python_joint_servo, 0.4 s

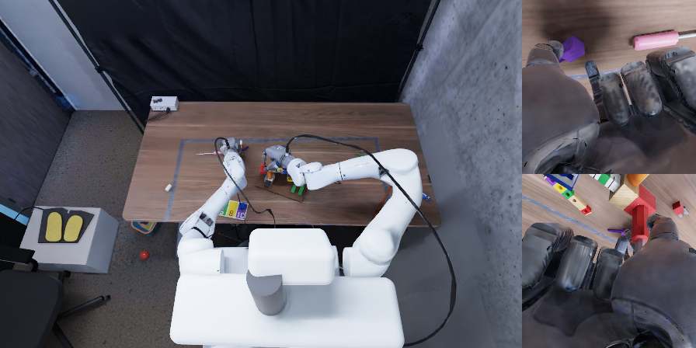R joints 35 -41 -116 -128 35 -51 -25, 522 44 167, 5 29 -96, -100 0 -5, 35, tips -53 -143 239, -50 -186 239, -25 -147 137, -3 -149 133, 15 -155 126. L joints 29 21 43 -81 44 52 -16, 688 187 23, 13 -9 -99, 74 67 4, 33, tips -73 145 227, -73 189 228, -35 153 129, -16 156 127, 5 164 120. Camera -160 41 1321, 48 2 -88, -1 -100 -2
right.servo_j([0.610, -0.709, -2.021, -2.239, 0.614, -0.898, -0.438])
right.gripper.move(0.035)
right.move_thumb(-0.053, -0.143, 0.239)
right.move_index(-0.050, -0.186, 0.239)
right.move_middle(-0.025, -0.147, 0.137)
right.move_ring(-0.003, -0.149, 0.133)
right.move_little(0.015, -0.155, 0.126)
left.servo_j([0.507, 0.367, 0.753, -1.414, 0.772, 0.911, -0.282])
left.gripper.move(0.033)
left.move_thumb(-0.073, 0.145, 0.227)
left.move_index(-0.073, 0.189, 0.228)
left.move_middle(-0.035, 0.153, 0.129)
left.move_ring(-0.016, 0.156, 0.127)
left.move_little(0.005, 0.164, 0.120)

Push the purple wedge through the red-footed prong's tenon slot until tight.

right.servo_j([0.591, -0.672, -2.000, -2.219, 0.634, -0.920, -0.447])
right.gripper.move(0.034)
right.move_index(-0.049, -0.185, 0.239)
left.servo_j([0.507, 0.339, 0.750, -1.359, 0.758, 0.884, -0.242])
left.gripper.move(0.030)
left.move_index(-0.073, 0.188, 0.228)
